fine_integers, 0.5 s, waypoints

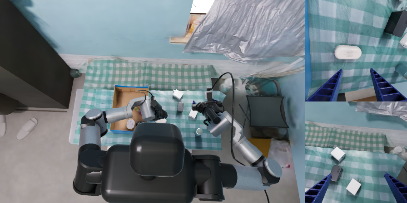R 402 -301 229, 70 12 -71, 17 -99 0, 103. L 311 -59 97, 7 -30 -95, 19 -93 31, 57. Camera 27 -12 1341, 30 1 -95, 3 -100 0
40187,-30060,22856,-28322,-2347,-11746,10299,31063,-5856,9742,28115,2879,579,5672

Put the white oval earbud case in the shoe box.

40185,-30075,22852,-28331,-2338,-11738,10332,30819,-6342,8415,28005,-5304,2202,5892
